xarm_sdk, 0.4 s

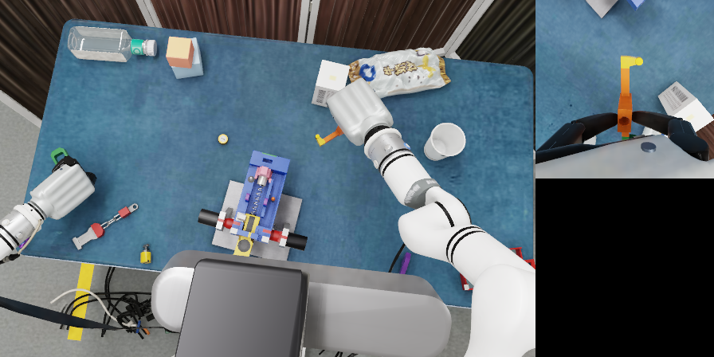R 509 -127 222, -1 -1 -100, 77 63 -1, 12, tips -10 82 127, -8 118 132, -15 88 81, -33 87 76, -52 92 73. L 368 432 56, 45 34 -82, 62 -79 1, 19, tips -7 76 136, -5 120 143, 6 89 89, 23 90 84, 42 97 82. Camera 197 -20 1105, 21 3 -98, 13 -99 0
right.set_servo_cartesian([509.5, -126.9, 221.6, -179.4, 0.2, 129.4])
right.set_gripper_position(98)
right.move_thumb(-9.8, 81.6, 126.8)
right.move_index(-7.9, 118.2, 132.2)
right.move_middle(-15.0, 88.0, 80.8)
right.move_ring(-32.8, 87.3, 75.8)
right.move_little(-51.9, 92.3, 72.8)
left.set_servo_cartesian([368.1, 431.9, 55.7, 179.4, -34.5, 38.5])
left.set_gripper_position(159)
left.move_thumb(-7.2, 76.4, 136.3)
left.move_index(-5.4, 119.8, 142.7)
left.move_middle(5.6, 88.9, 88.8)
left.move_ring(23.4, 89.9, 84.1)
left.move_little(41.9, 96.8, 81.7)

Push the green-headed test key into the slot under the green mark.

right.set_servo_cartesian([501.8, -71.2, 220.4, -179.6, -0.1, 132.9])
right.set_gripper_position(0)
right.move_index(-7.9, 117.9, 132.1)
right.move_ring(-32.8, 87.3, 75.9)
left.set_servo_cartesian([368.2, 431.7, 55.7, 179.5, -34.5, 38.5])
left.set_gripper_position(0)
left.move_thumb(-7.1, 76.3, 136.3)
left.move_index(-5.4, 119.7, 142.7)
